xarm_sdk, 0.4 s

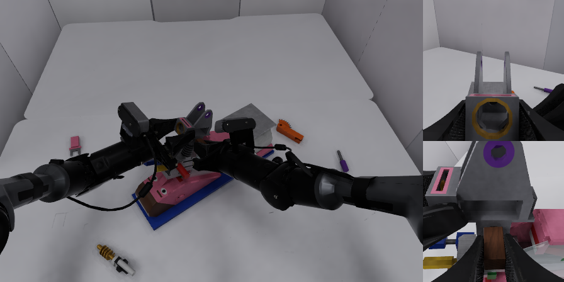R 404 24 187, 71 59 -38, 45 -80 -40, 16. L 426 61 223, 53 -84 -11, -85 -53 1, 38. Camera 7 37 688, 63 -5 -77, -8 -100 0
right.set_servo_cartesian([404.4, 23.7, 186.6, -133.8, -56.5, -11.8])
right.set_gripper_position(132)
left.set_servo_cartesian([425.7, 61.3, 223.4, 176.3, -83.7, -54.2])
left.set_gripper_position(320)

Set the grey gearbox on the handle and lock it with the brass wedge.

right.set_servo_cartesian([404.1, 23.5, 184.8, -134.0, -56.0, -11.6])
right.set_gripper_position(240)
left.set_servo_cartesian([426.5, 62.1, 223.5, 174.7, -83.4, -51.2])
left.set_gripper_position(0)
